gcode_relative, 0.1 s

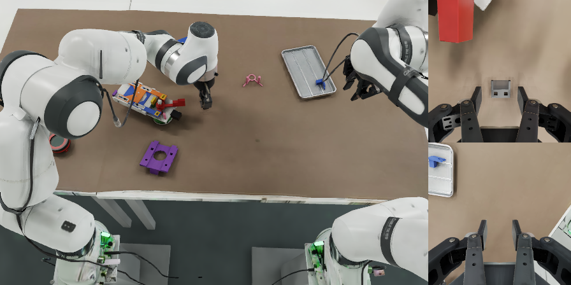R 383 -384 248, 0 0 -100, -91 -41 0, 37. L 484 45 22, -1 -1 -100, 96 26 -1, 52. Camera -181 9 1031, 44 0 -90, 3 -100 2

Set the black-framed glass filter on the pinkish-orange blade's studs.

T1 G91 G1 X0.0 Y0.0 Z0.0 A0.0 B0.0 C0.0 S37.1
T2 G91 G1 X0.0 Y0.0 Z0.0 A0.0 B0.0 C0.0 S51.6
